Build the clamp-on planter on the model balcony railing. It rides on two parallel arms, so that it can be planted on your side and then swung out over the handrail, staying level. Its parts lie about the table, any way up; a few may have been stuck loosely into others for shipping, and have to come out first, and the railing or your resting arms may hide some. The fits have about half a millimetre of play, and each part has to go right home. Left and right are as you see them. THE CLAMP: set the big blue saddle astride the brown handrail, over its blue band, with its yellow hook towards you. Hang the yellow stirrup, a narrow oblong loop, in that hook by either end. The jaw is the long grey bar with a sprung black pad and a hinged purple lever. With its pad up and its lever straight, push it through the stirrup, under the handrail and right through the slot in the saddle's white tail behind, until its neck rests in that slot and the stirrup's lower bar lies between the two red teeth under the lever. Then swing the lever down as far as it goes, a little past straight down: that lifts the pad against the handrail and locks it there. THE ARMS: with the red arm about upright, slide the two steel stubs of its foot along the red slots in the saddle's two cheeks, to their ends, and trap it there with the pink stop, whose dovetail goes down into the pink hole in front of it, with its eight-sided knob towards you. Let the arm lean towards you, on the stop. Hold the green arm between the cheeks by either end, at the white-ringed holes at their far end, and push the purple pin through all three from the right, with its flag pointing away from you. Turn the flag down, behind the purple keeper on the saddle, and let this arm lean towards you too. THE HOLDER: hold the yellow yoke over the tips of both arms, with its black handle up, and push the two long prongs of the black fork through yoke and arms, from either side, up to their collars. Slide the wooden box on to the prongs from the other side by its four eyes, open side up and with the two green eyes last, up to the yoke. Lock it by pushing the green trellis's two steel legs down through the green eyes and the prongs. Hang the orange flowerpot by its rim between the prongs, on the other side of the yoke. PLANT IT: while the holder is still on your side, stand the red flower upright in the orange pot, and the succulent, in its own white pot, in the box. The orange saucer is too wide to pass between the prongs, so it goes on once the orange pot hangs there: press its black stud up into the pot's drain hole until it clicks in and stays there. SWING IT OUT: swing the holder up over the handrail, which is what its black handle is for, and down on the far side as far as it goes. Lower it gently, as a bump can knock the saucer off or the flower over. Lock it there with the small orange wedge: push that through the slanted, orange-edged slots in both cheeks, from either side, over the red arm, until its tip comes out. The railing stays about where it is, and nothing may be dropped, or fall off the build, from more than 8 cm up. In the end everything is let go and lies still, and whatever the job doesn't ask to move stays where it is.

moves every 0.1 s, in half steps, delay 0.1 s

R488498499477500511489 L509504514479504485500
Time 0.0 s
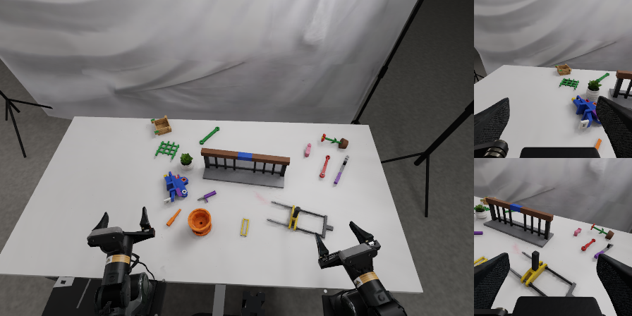C555 R564682316476524594596491527100 L421678324481516597598501519100

R475496501454500520489 L520510527455508471500
R456490502438496531466 L530514548437504461492
R444486504430496535470 L537518562429500459492
R428482508430492539465 L539530570429492468489
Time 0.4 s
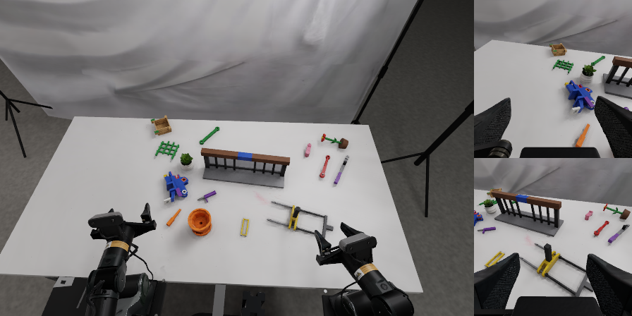C555 R560681316471543585595509528069 L424680329488543590598492516095

R447488506451494528479 L528526556451488483492
R441482509453492528490 L526536565449480490500
R424474518447488535500 L537556580447476500500
R406462528439486544500 L552574596443472506500
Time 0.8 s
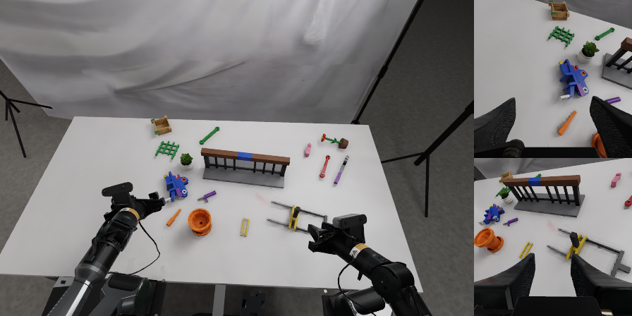C555 R549679317458562567590535524041 L429685339490571569596488526086

R402456535442484546500 L559586593453470516500
R405456540449484546500 L560596587462470522500
R424462536461486538500 L557594572476474525500
R442468532470488532500 L554590561484478527500
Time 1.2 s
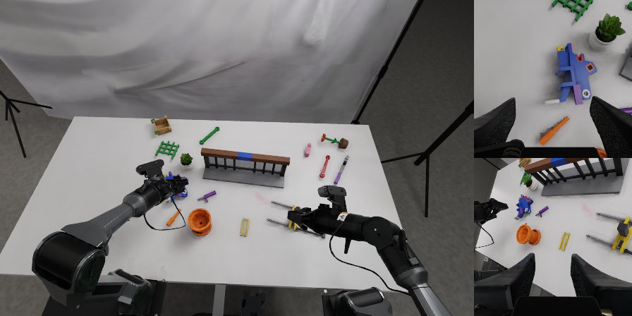C555 R534671322437566542576563515041 L440700355475586544591506541086

R467480519483492519500 L542572542492484525500
R484490509492496508500 L530558529495488521500
R495496503 L517530516499492512500
R498496502 L506512508501494506500
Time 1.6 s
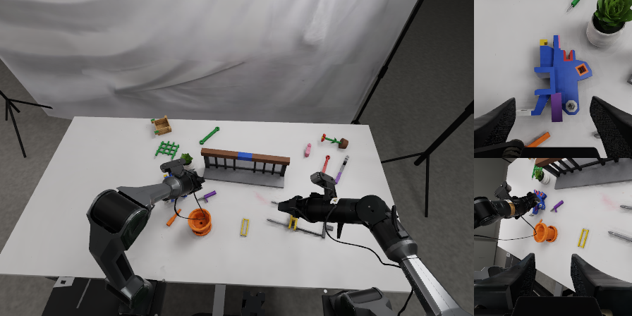C555 R528669325430563533569572510041 L447713362462585536586519547086

hold
hold
hold
hold
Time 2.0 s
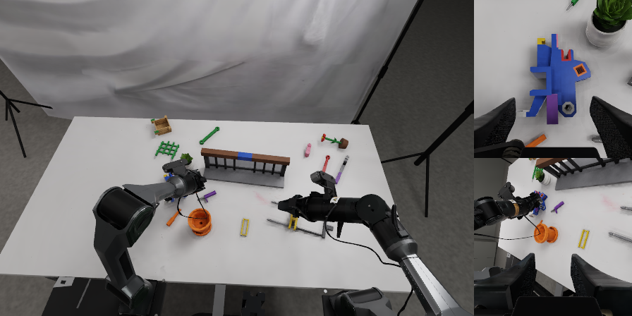C555 R528668326430563533569572510041 L448714363460585536585519548086

hold
hold
hold
hold
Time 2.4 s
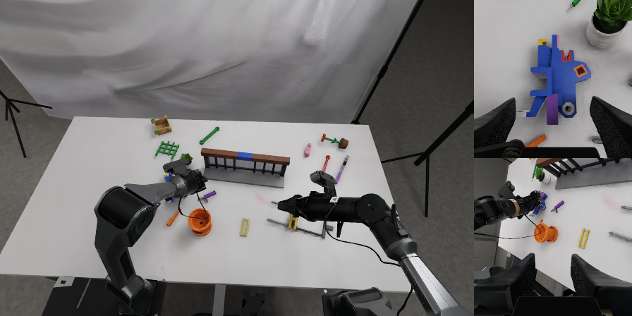C555 R528668326430563532569572510041 L448713363459584536585520549086

hold
L494514507500500502500
L489526514
L486532515502500502500
L488530516
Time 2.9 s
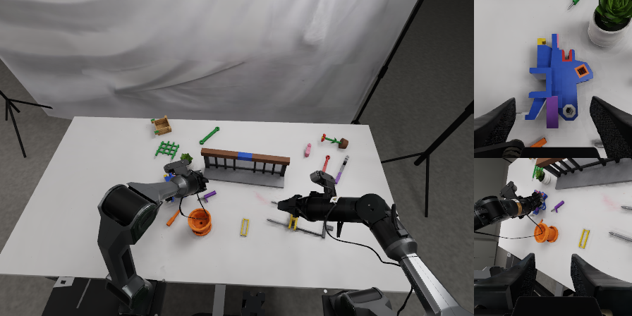C555 R528668326430563532569572510041 L447716364458583535585523548086

L489524514
L490522510
L488520508
L488520506
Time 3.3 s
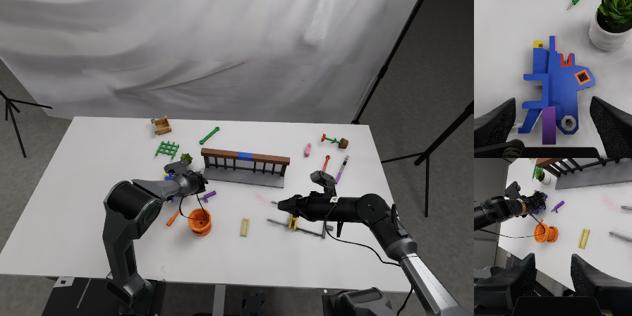C555 R528668326430563532569572510041 L446719366457583537585522549086

L488520506
L489520504
L491514502498500500461
L494510499498500500461
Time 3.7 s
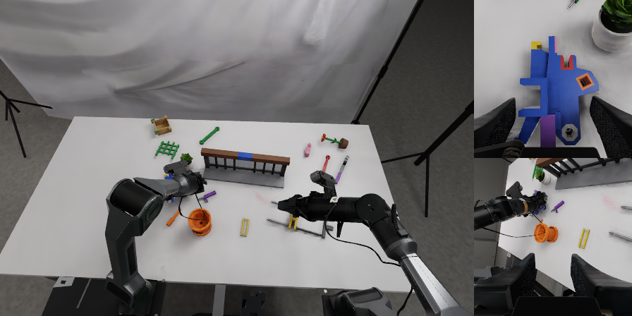C555 R528668326430563532569572510041 L445722367457583537585522548078

L494506499498500500476
L496506499498500498487
L496506499498500498487
L498506498498500498487
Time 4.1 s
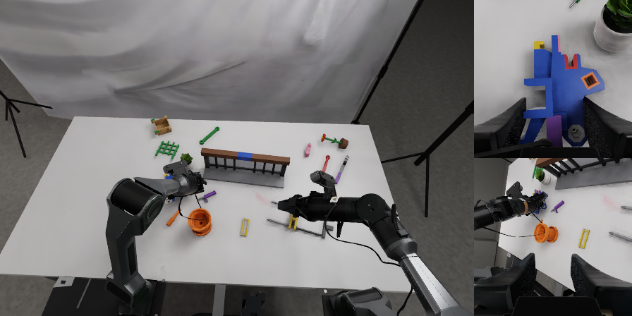C555 R528668326430563532569572510041 L444722367457582537584523549061

L498506498
L498506498
L498506498
L498506498
L498506498
L497506497
L498506498
L498506498
L501480494498502498490
L506454491497504495490
L550448479499524485490
L590446465502540474490
L625450465508560467490
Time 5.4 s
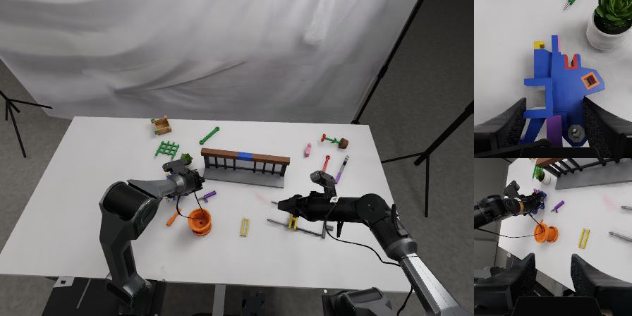C555 R528668326430563532569572510041 L447717366463585538588519543061

L646450470513572462490
L649446476521580462490
L647440478527580461490
L640436472531580464490
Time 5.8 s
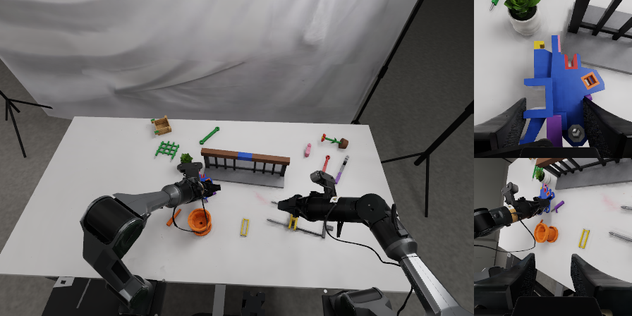C555 R528668326430563532569572510041 L468711361498586550600498507061

L637432467535582465490
L631426458538584468490
L628422451540582468490
L620416439544582467490
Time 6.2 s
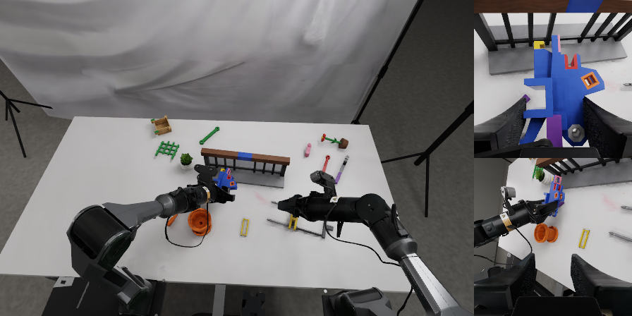C555 R528668326430563532569572510041 L487704356537574556591482463061

L614414432546580467490
L604410421549576464490
L598406413552574462490
L589406407554570463490
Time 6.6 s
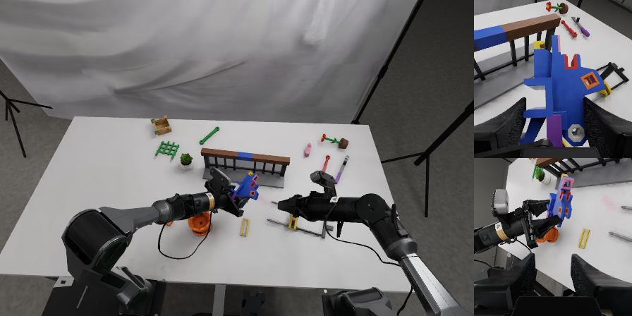C555 R528668326430563532569572510041 L503694346571554546563482425061

L581406406551566464490
L566422417542554470490
L553440428532544476490
L533462452518526486490
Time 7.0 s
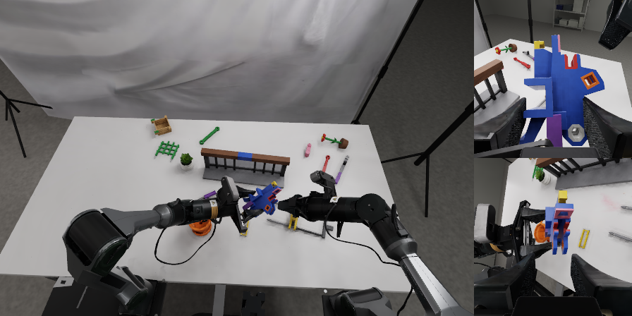C555 R528668326430563532569572510041 L515683334591531529532494405061

L518476473510514490490
L511480486506506493490
L508482492503504495490
L508484492503504495490
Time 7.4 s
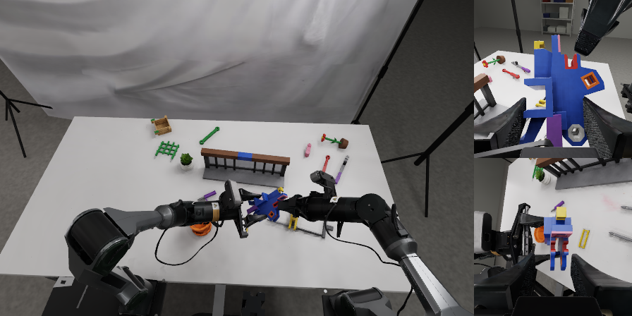C555 R528668326430563532569572510041 L517682330593527523524498403061

L508484492503504495490
L506484493503502495490
L505486497
L502490500
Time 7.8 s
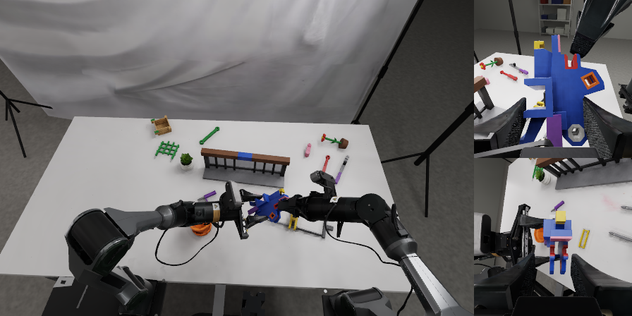C555 R528668326430563532569572510041 L518681329594526522523499403061

L502490502
L500492502
L500494502
L500496502
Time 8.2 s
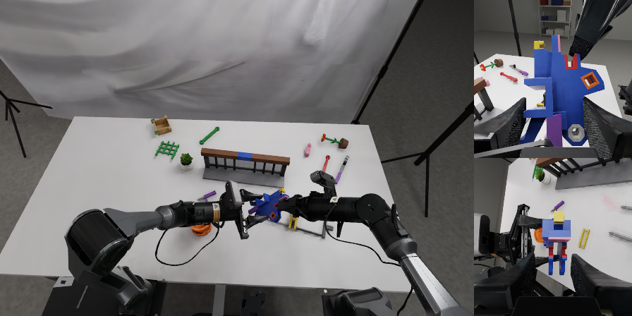C555 R528668326430563532569572510041 L518680329594525522523499403061

hold
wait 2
R488514506500500502500
R479526512499500504500
R475532511
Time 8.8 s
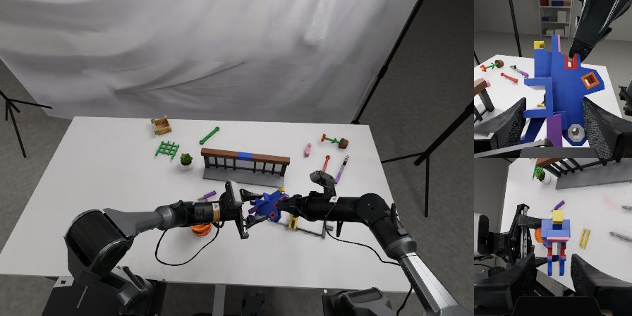C555 R527669326429563532568572510041 L518680329594525522523499403061

R477532511501502504500
R481526510
R484520509
R486518507
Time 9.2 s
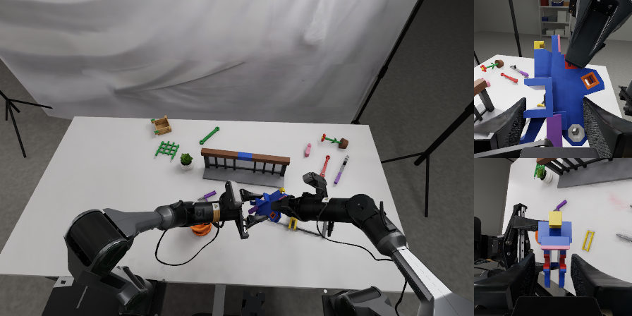C555 R524673328427561532567574510041 L518680329594525522523499403061

R486516507
R486518507
R487518505
R491514504
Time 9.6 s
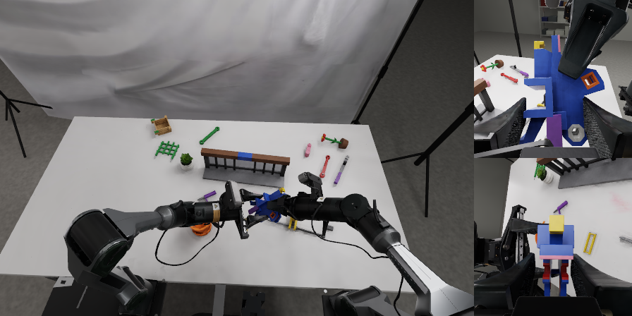C555 R521675329427561532566574510041 L518680329594525522523499403061

R496512501500502498469
R498508500500502498469
R500508498500502498483
R499506496498500500488
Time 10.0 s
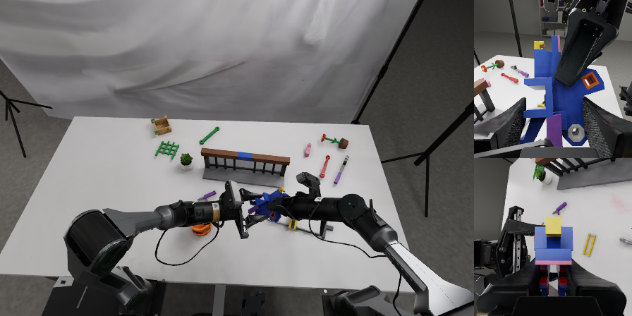C555 R521676330428561533567574510022 L518680330594525522523499403061

R499506496498500500488
R499506496498500500488
R498506498
R498504498
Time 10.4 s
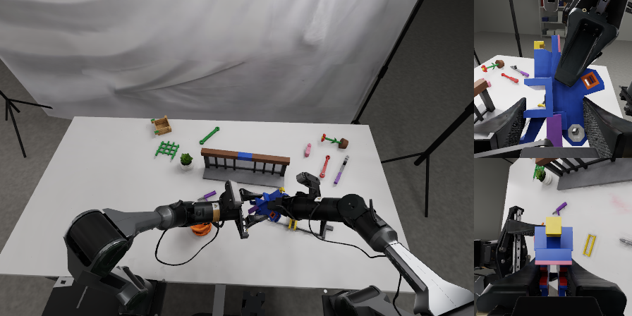C555 R521676330428561533567574510023 L518680330594525522523499403061

R498504498
R499504496
R499504496
R499504496
R499504496
R499504496
R499504496 L502500498500502500514
R499504496 L502500498500502500514
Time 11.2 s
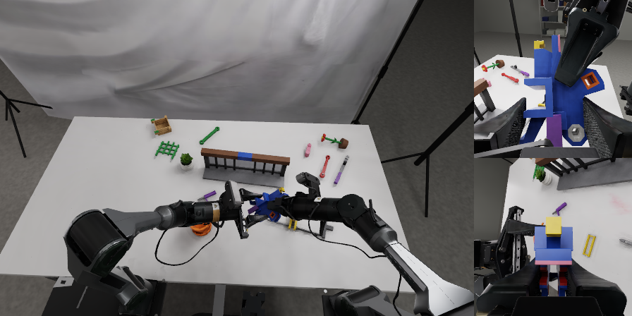C555 R521676330428561533567574510023 L518680330594525522523500403063

R498502498 L502500498498502500510
R500500498
hold
hold
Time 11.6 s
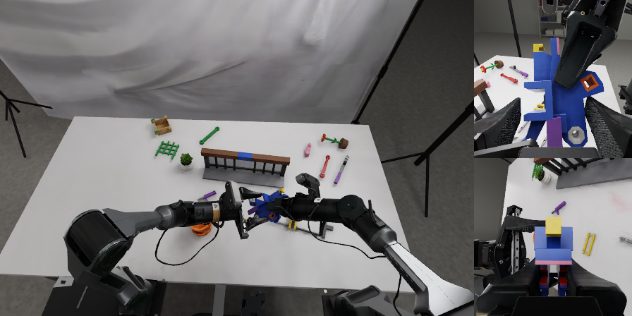C555 R521676329428561533567574509023 L518680329594525522522500403074

L478494497
L457490492
L441474499494492492500
L433466507486484489500
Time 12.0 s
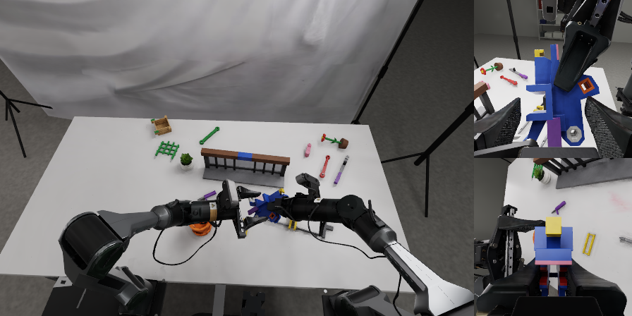C555 R521677329428561533567574509023 L515677329595522521522499402074

R495508511514482483490 L438456539468468476500
R489518520526464465490 L446444568457454466500
R487522530539450454490 L442446593448442459500
R488518534546442449490 L432452610446436459500
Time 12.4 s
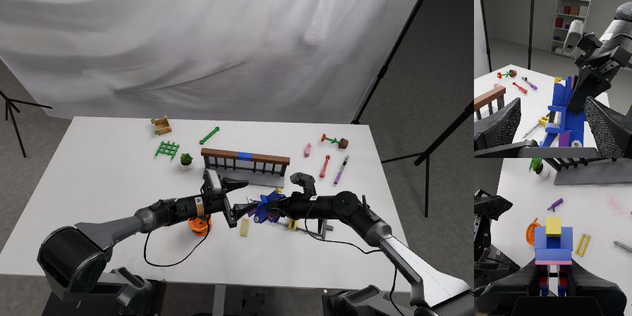C555 R519680330432567529573565522023 L508666335593510534536479409074

R487512538548440449490 L416470616443432462500
R487506540550438450490 L406482616442430464500
R486500542552438452490 L398496608438432465500
R486496544551438454490 L393508599438434465500
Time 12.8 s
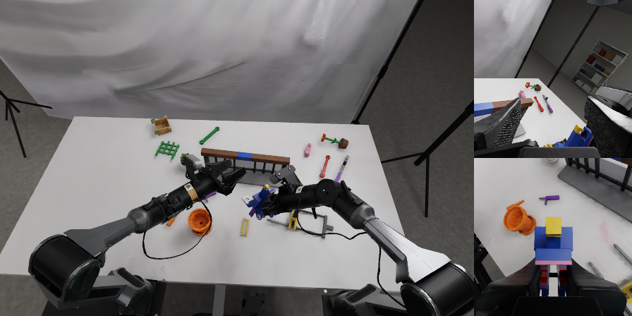C555 R517684334443578525572534560023 L497658352577503564554444437074

R484490545551438454490 L393524584434436465500
R483484547551438454490 L393534572432438464500
R483478547553438455490 L397546555431442462500
R483474549554438453490 L402552541429446461500
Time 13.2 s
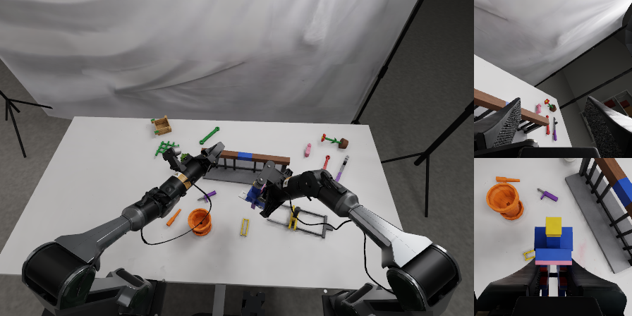C555 R515685340454585528548498587023 L482658366553514584552417481074

R482470551554440453490 L415558524427452459500
R482466553554442451490 L426560510426456457500
R483462558552444450490 L442560495426462455500
R482460560553446448490 L455560484425466452500
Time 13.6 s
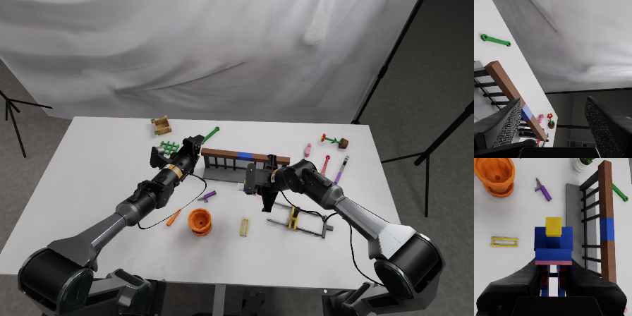C555 R513683347466586537510464593023 L469663371535535587527407527074

R486458562554446444490 L469552473423470450500
R485458564552448442490 L484546463424476448500
R487458567551452440490 L500532455425484444500
R488458569551454438490 L513522452425488442500
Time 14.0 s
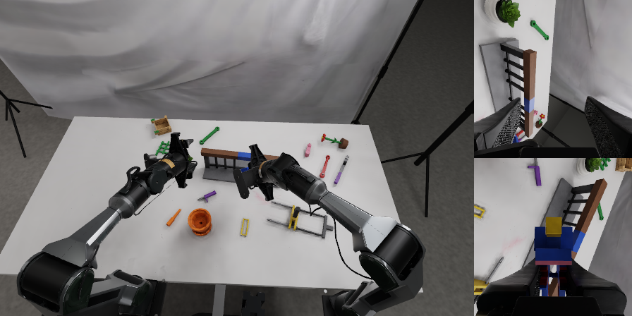C555 R512680357479584550467445577023 L465667370533557575491423563074

R490462570550458435490 L523508454428492439500
R490464572548460433490 L526500457427494434500
R491470574545464428490 L525492471432500431500
R491476574543466426490 L522484483437502426500
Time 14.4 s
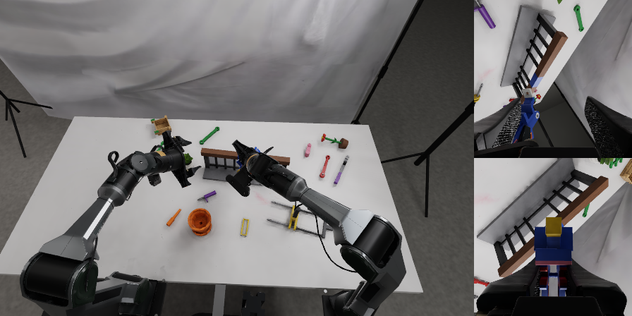C555 R511677369493575566430449550023 L466664366550565556462458583074

R493486574540468423490 L515482497452502432500
R494492572538468423490 L508484508463500436500
R495502567533474427490 L508492502478502460500
R495508560530476433490 L508500494488506479500
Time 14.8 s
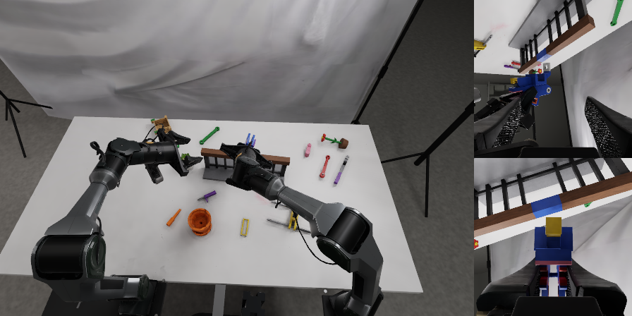C555 R510678381507561579406478526023 L466660369570555545448495586074

R497520540520486457490 L510504484494510492500
R499528522513494480490 L508508483495510497500
R500532510510498494490 L508510483497510497500
R497538505508498502490 L508510483497510497500
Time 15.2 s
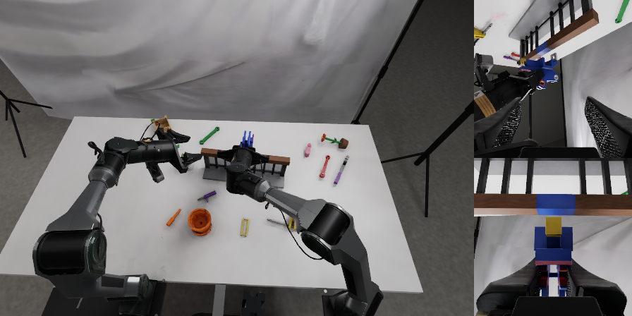C555 R511684388514552584401500516023 L466660370573552545448499586074

R495522505506498501490 L505510485496508499500
R493502505505498503490 L503510488496504499500
R493488505505498503490 L501508494
R495484503506498501490 L501508496
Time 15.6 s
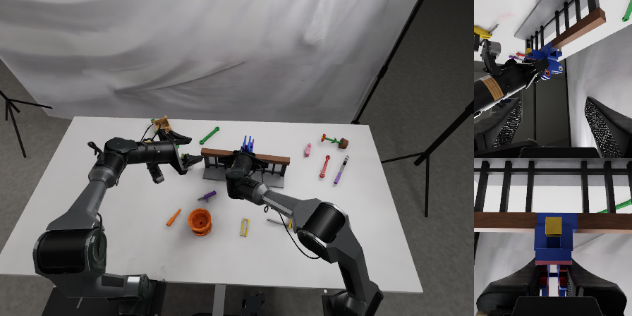C555 R511690388514552584401500517023 L467660368575552542451500587074

R495484503506498501490 L500504498
R495484503506498501490
R497486503
R498490502
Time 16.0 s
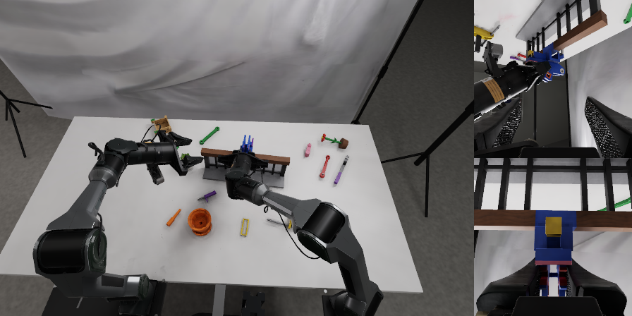C555 R510690388514550585401500516023 L467661368575552541451501587074

R500492502
R500492500
R500494500
R500494500
R500496500
hold
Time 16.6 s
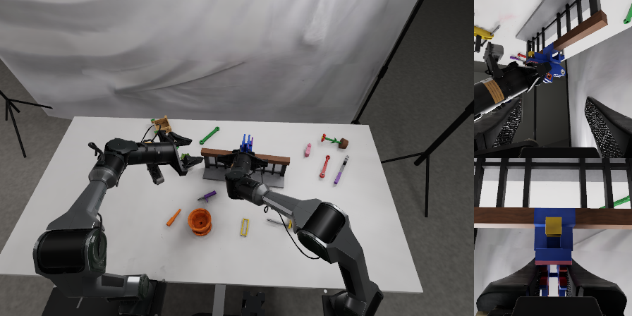C555 R510689388513550586401500516023 L467661368575552541451501587074

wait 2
R500496498
R500494498
R500500498
R500510498
R500512498
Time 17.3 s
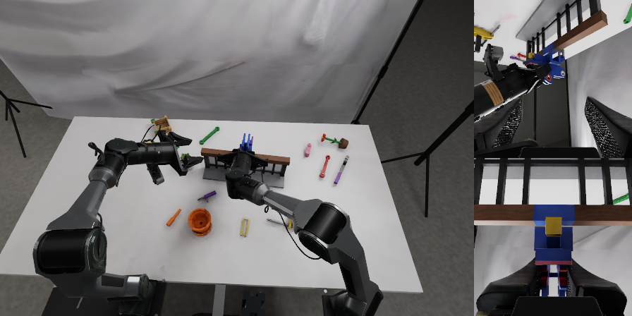C555 R510688388513549586401499515023 L467661368575552541451501587074

R500516500
R500518500
R500522500
R500526500
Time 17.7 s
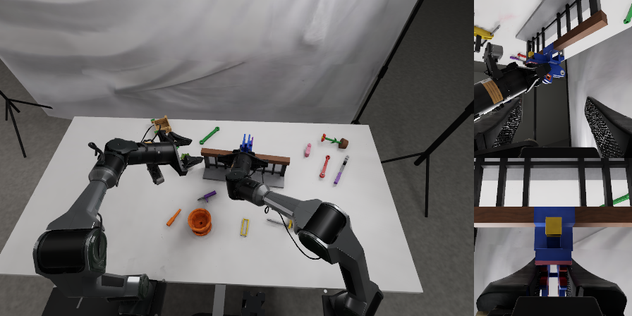C555 R510689388513549586401498516023 L467661368575552541451501587074

R500528502
R498532502
R498530502
R500530500
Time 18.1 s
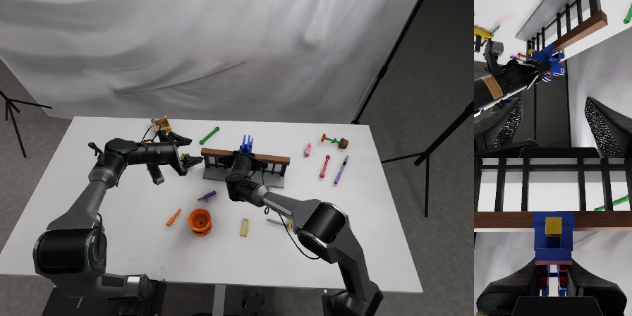C555 R510691388513549586401498516023 L467661368575552541451501587074

R500532500
R500530502
R500532502
R500532502
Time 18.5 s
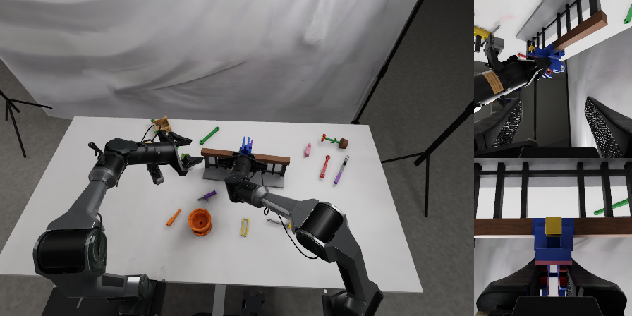C555 R510693388512549586401498515023 L467661368575552541451501587074

R500528500
R502524500
R502520500
R502518500
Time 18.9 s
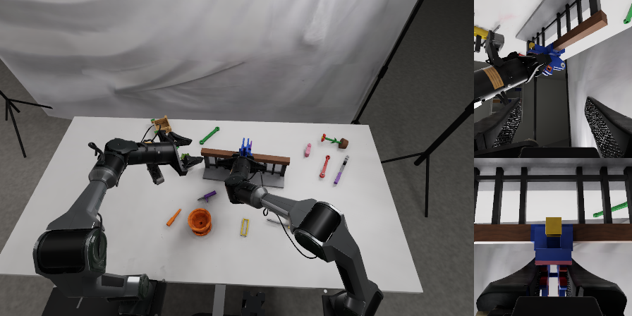C555 R509694388512549586401498515023 L467661368575552541451501587074

R502518500
R502518500
R502514500
R502508500
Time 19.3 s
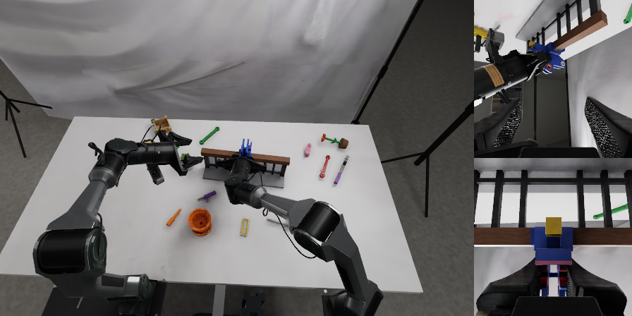C555 R509696388512549586401499515023 L467661368575552541451501587074

R502508500
R502506500
R502506500
R502506500
R500506500
R500506500
R500504500
R502504500
R502504500
R500504500
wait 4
R500502500500500502514
R500502500500500502514
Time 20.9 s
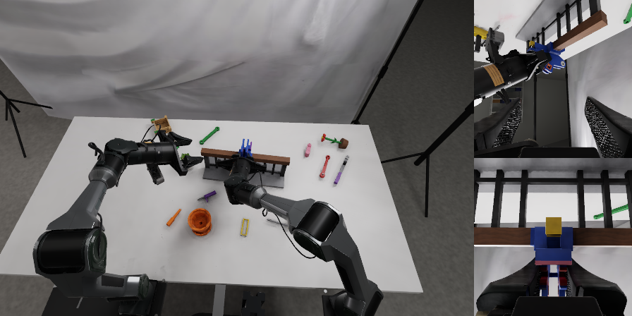C555 R509696388513549586401499515024 L467661368575552541451501587074

R500502500500500502510
hold
hold
hold
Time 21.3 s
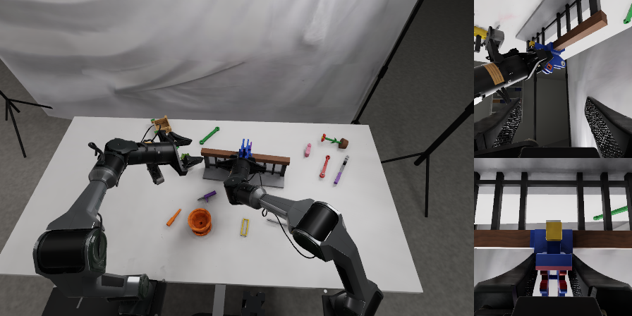C555 R509696388513549586401499515035 L467661368575552541451501587074

R500488482
R497476460
R500460436502510509500
R500438420506518520500
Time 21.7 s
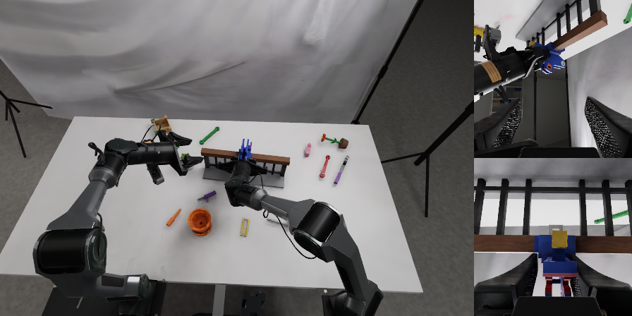C555 R510697385513551585401499516035 L467661368575552541451501587074

R515434415508538539500
R531444417508554555500
R540466423506564565500
R545484426503568566500
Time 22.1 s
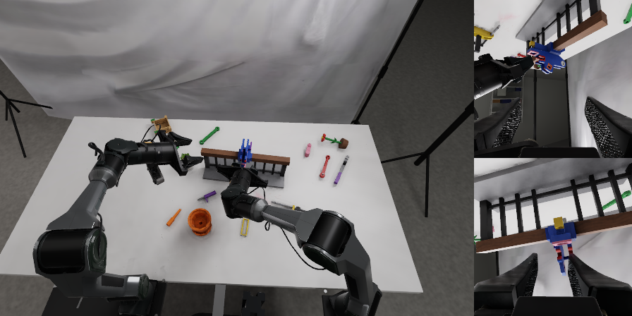C555 R511691372519552583409479535035 L467661368575552541451501587074

R540500431501570568500
R536512432501570568500
R527520436501570568506
R522526439501570568506
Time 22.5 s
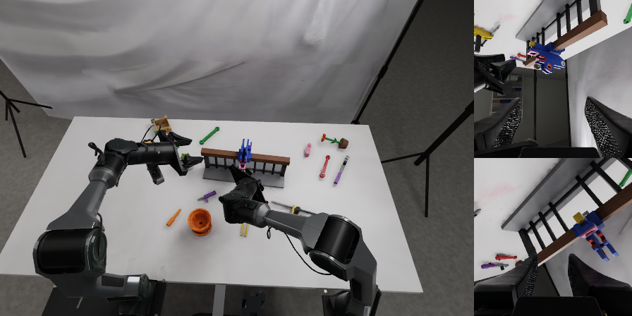C555 R517695362529561573442450565037 L467661368575552541451501587074

R515530444501570568506
R508532446501570568500
R499534449501568568500
R490534453501568568500
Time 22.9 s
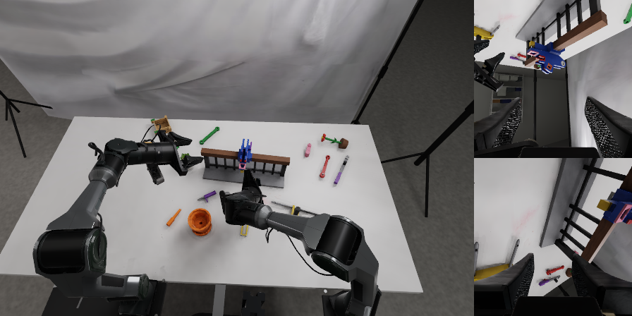C555 R519703353532573561492438578044 L467661368575552541451501587074

R481532457501568568500
R476530460501568568500
R472526463501570568500
R469524464501572568500
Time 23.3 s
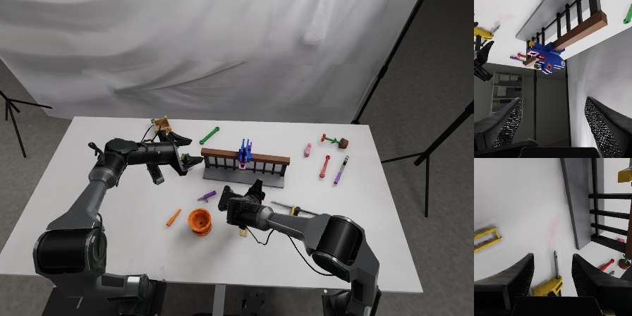C555 R515711346526583549543445571044 L467661368575552541451501587074

R465518463499572566500
R463516463498574565500
R464514459496576561500
R467512456495578558500
